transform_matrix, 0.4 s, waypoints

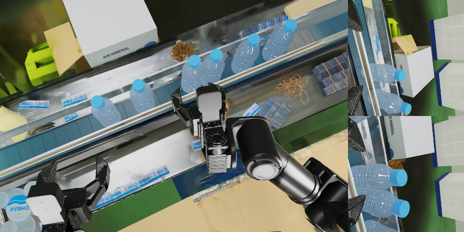R 473 -160 216, 80 -24 -54, -29 -96 0, 76. L 420 181 283, 80 -26 -54, -31 -95 0, 90. Camera 227 24 989, 24 -12 -96, -45 -89 0
right matrix: 0.518 -0.290 0.805 0.473 -0.158 -0.957 -0.242 -0.160 0.840 -0.002 -0.542 0.216; gripper: 0.076
left matrix: 0.517 -0.308 0.799 0.420 -0.166 -0.951 -0.260 0.181 0.840 0.001 -0.543 0.283; gripper: 0.090

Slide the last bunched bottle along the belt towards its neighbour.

right matrix: 0.514 -0.309 0.800 0.473 -0.172 -0.951 -0.257 -0.169 0.840 -0.006 -0.542 0.217
left matrix: 0.516 -0.308 0.799 0.420 -0.167 -0.951 -0.259 0.181 0.840 0.000 -0.542 0.283
